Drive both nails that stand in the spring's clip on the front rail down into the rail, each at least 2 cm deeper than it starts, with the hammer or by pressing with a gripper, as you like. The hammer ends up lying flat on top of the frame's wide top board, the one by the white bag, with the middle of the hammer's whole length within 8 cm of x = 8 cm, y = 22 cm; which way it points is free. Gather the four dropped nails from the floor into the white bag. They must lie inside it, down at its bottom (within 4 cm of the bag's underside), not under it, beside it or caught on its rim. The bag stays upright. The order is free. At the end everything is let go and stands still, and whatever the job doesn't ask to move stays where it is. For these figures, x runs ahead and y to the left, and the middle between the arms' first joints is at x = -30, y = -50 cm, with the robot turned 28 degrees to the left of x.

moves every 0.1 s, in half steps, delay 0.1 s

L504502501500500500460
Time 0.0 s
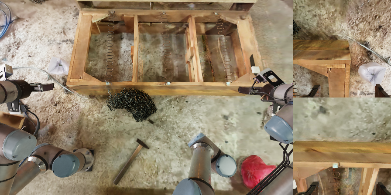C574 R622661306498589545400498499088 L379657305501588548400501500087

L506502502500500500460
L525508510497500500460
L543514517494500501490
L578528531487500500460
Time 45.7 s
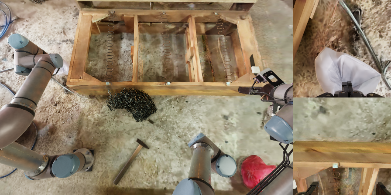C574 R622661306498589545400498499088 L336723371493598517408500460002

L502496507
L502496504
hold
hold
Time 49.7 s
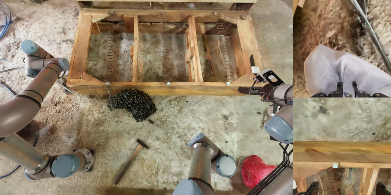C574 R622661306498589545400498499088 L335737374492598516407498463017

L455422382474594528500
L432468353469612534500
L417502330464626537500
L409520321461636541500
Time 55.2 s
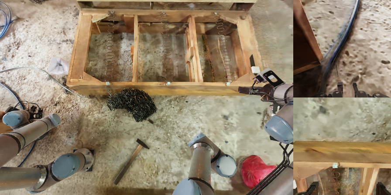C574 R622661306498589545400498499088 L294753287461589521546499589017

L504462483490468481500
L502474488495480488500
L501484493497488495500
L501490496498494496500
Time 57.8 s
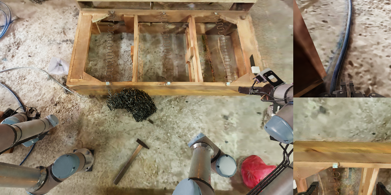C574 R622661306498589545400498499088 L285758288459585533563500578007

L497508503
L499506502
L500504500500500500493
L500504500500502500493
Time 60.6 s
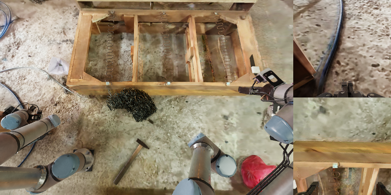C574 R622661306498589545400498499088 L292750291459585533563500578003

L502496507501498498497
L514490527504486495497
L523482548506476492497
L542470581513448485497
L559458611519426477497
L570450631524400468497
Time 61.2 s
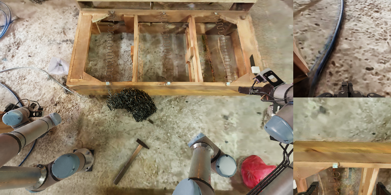C574 R622661306498589545400498499088 L295749296458586531554496584003

L576446643529382462497
L579444643532372459497
L579444643533364457497
L578444640534358456497
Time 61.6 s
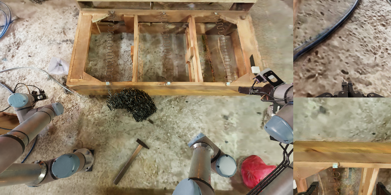C574 R622661306498589545400498499088 L303743311460589522511481598003

L577444639535354454497
L578446638535350454497
L578448638537348453497
L580448639535348451497
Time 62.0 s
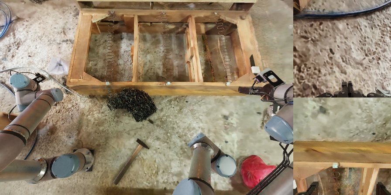C574 R622661306498589545400498499088 L312737327466593514455471584003

L580448642535348451497
L583446647535348451497
L585446651535350451497
L587444655533358454497
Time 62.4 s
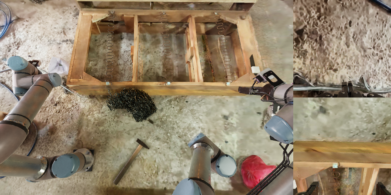C574 R622661306498589545400498499088 L321731344478597511410475537003

L587444658531366456497
L578450640525390464497
L568456624520412470497
L550468591514440480497
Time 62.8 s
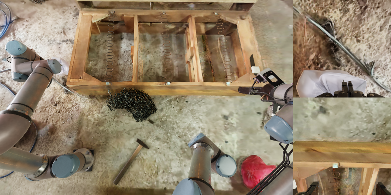C574 R622661306498589545400498499088 L331724362489598515402492480003

L534480562509462486497
L521488538504480493497
L512496520503490497497
L507498511
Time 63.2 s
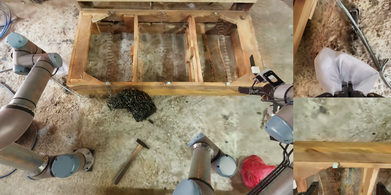C574 R622661306498589545400498499088 L336721371492598517408499461003

L503500505
L502502504
hold
hold
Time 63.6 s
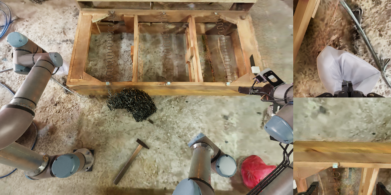C574 R622661306498589545400498499088 L337721371492598518408500460003

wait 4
L500502500
L499506502
L496526505
L495548506
L491586514
L489620517
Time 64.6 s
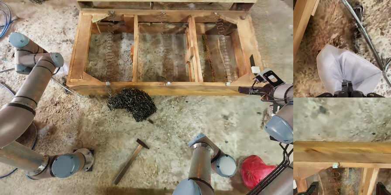C574 R622661306498589545400498499088 L336723373492598518408500460003

L488638521
L488648521
L489632519
L490612515
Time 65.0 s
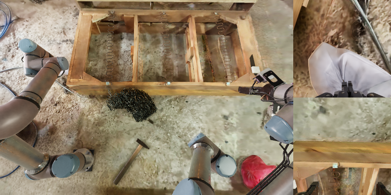C574 R622661306498589545400498499088 L335738375492598518408500460003

L492582509
L495556506
L496536502498498499514
L498522499498498499514
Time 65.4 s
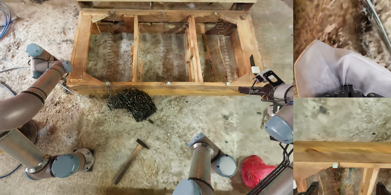C574 R622661306498589545400498499088 L334749377492598518408500460003

L498512499498498499514
L498506499500498500514
L498504499500500500505
hold
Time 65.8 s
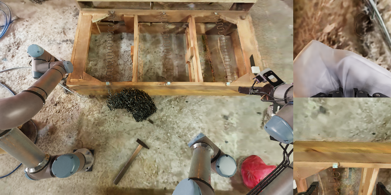C574 R622661306498589545400498499088 L334751377492598517409500459016

hold
hold
hold
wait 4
L503494500
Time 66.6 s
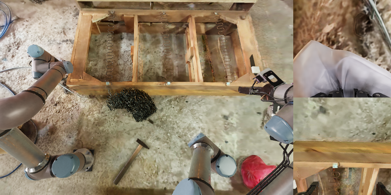C574 R622661306498589545400498499088 L334751377492598517409500460016

L503490500
L504464495
L505440491
L508392484
L512354476
L520318467500504500500
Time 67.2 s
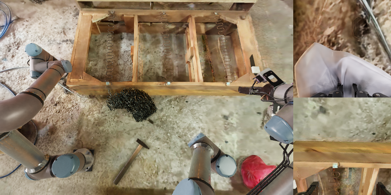C574 R622661306498589545400498499088 L334746375492598517409500460016

L524294458500508500500
L537286437497514500536
L548286417497518500536
L568310390497524500536
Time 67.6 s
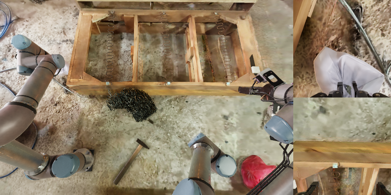C574 R622661306498589545400498499088 L337723370493598516407499462016

L584334364496526499536
L602374340494530501522
L616410323494532501506
L628440315494536501500
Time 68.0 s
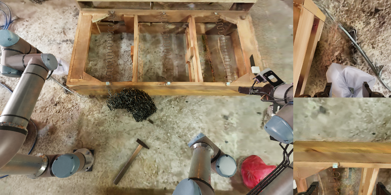C574 R622661306498589545400498499088 L346702356494599515404499472052

L636462311494536501500
L644480313494538501500
L649494314492538501500
L655506319492538501500
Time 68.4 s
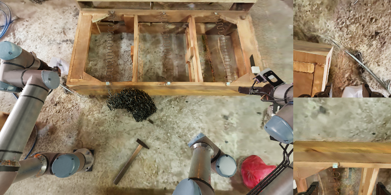C574 R622661306498589545400498499088 L363697333496599514401498487052

L658514322492538501500
L661522327493536502500
L663528331494536501500
L667536337494534501500
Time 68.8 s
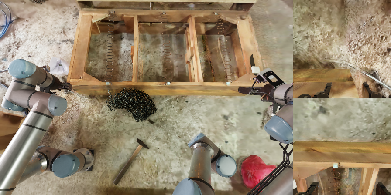C574 R622661306498589545400498499088 L382698312498599511400497503052

L668542341494534501500
L670548345494532501500
L673552347494532501500
L674558350494530501500
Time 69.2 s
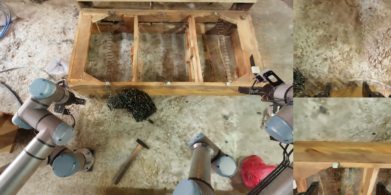C574 R622661306498589545400498499088 L403703293499600508402498517052

L675560354494530501500
L675562354494532501500
L677564356494532501500
L677564356494532501500
